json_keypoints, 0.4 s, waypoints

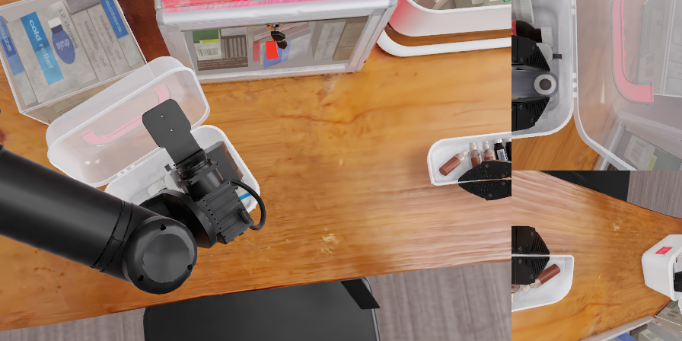R 278 -363 86, 13 65 -75, 98 0 17, 2. L 360 73 79, 30 17 -94, 42 -90 -3, 35. Camera 197 -3 840, 18 -2 -98, -12 -99 0
{"right": {"points": [261.5, -441.0, 175.9, 266.6, -362.7, 84.4, 288.6, -362.7, 88.3]}, "left": {"points": [323.2, 52.4, 191.9, 371.3, 48.4, 78.6, 347.9, 98.2, 80.4]}}

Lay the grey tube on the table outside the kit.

{"right": {"points": [261.5, -440.9, 175.9, 267.7, -362.6, 84.6, 287.4, -362.7, 88.1]}, "left": {"points": [325.4, 40.3, 262.5, 371.7, 37.8, 150.0, 358.7, 75.2, 150.8]}}
